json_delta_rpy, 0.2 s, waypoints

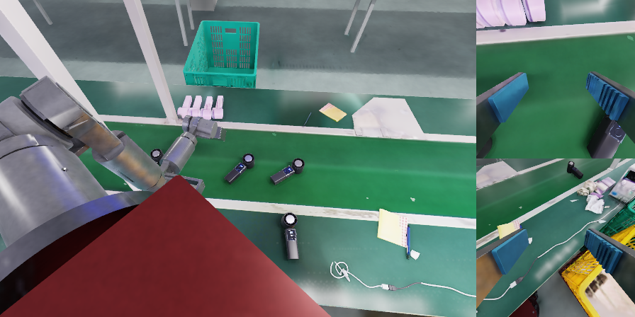R 511 -399 233, 74 -5 -67, -4 -100 3, 74. L 435 583 109, 49 24 -84, 52 -85 6, 74. Base. Head 43 56. Camera 40 55 881, 41 39 -82, 69 -73 -1

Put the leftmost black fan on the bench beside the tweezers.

{"left": {"position": {"x": -8.7, "y": 11.1, "z": -2.6}, "rotation": {"roll": 0.0, "pitch": 1.0, "yaw": 1.5}}, "base": {"forward": -0.1, "left": 0.0, "turn_left": 0.0}, "head": {"pan": -0.1, "tilt": 0.0}}
